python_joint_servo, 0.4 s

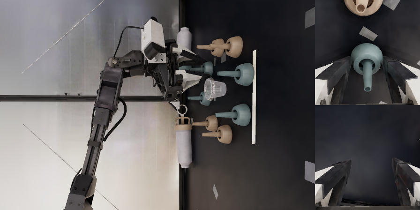R joints -37 -47 59 0 49 -66, 130 -286 153, 28 39 -88, 81 40 43, 48. L joints 19 52 -40 0 78 79, 189 -71 16, 0 -1 -100, -50 87 -1, 36. Camera -311 7 198, 99 2 -14, -14 0 -99
right.servo_j([-0.652, -0.820, 1.029, 0.008, 0.863, -1.157])
right.gripper.move(0.048)
left.servo_j([0.337, 0.910, -0.704, -0.003, 1.358, 1.385])
left.gripper.move(0.036)

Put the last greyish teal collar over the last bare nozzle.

left.servo_j([0.337, 0.913, -0.707, -0.003, 1.359, 1.385])
left.gripper.move(0.048)
